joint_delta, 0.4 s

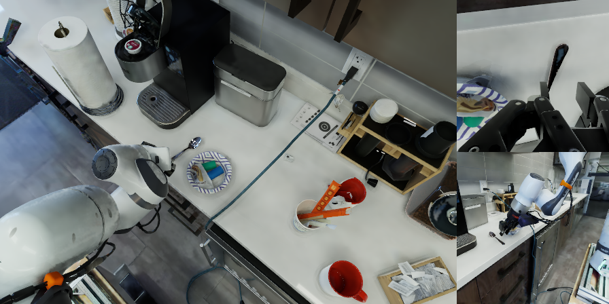R joints -2 5 22 -142 -62 176 82, 506 261 63, 48 15 -86, 0 98 18, 36. Camera 323 -171 944, 34 30 -89, 67 -75 0

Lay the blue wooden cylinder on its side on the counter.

R432460594491999408058501
